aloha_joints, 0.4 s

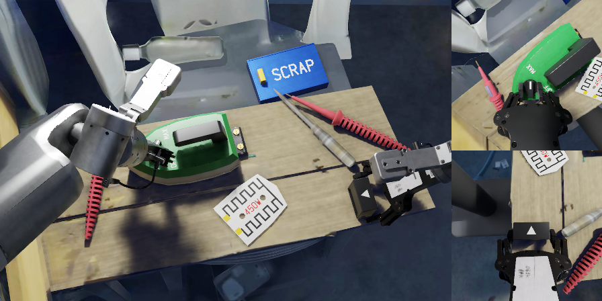R joints 82 71 -117 -94 39 -6 49, 339 -229 86, 0 64 -77, 100 1 0, 69. L joints -89 37 106 -91 -112 51 22, 485 107 136, 27 -21 -94, -62 -79 0, 26. Camera 124 68 1119, 32 -7 -95, -22 -97 0
[-1.561, 0.641, 1.859, -1.595, -1.951, 0.885, 0.389, 0.38, 1.435, 1.245, -2.043, -1.644, 0.688, -0.100, 0.850, 0.99]

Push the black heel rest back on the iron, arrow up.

[-1.565, 0.640, 1.864, -1.595, -1.956, 0.881, 0.389, 0.36, 1.418, 1.222, -2.048, -1.638, 0.689, -0.103, 0.825, 1.00]
